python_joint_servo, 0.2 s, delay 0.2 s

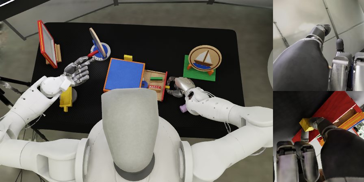R joints 80 -62 -36 103 -74 -32 -8, 404 -165 27, 10 58 -81, -99 16 0, 13, tips -39 -85 195, -38 -105 195, -22 -79 98, -2 -81 91, 17 -86 81. L joints 38 -79 29 104 45 17 -19, 442 214 277, 37 -73 58, 23 -53 -81, 29, tips -43 78 195, -42 114 195, -24 80 97, -4 80 92, 15 86 82. Camera -12 -11 1218, 31 1 -95, 3 -100 0
right.servo_j([1.405, -1.083, -0.623, 1.790, -1.284, -0.563, -0.141])
right.gripper.move(0.013)
right.move_thumb(-0.039, -0.085, 0.195)
right.move_index(-0.038, -0.105, 0.195)
right.move_middle(-0.022, -0.079, 0.098)
right.move_ring(-0.002, -0.081, 0.091)
right.move_little(0.017, -0.086, 0.081)
left.servo_j([0.667, -1.372, 0.500, 1.822, 0.790, 0.298, -0.340])
left.gripper.move(0.029)
left.move_thumb(-0.043, 0.078, 0.195)
left.move_index(-0.042, 0.114, 0.195)
left.move_middle(-0.024, 0.080, 0.097)
left.move_ring(-0.004, 0.080, 0.092)
left.move_little(0.015, 0.086, 0.082)

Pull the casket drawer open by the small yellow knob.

right.servo_j([1.408, -1.140, -0.632, 1.777, -1.284, -0.545, -0.074])
right.gripper.move(0.000)
left.gripper.move(0.031)
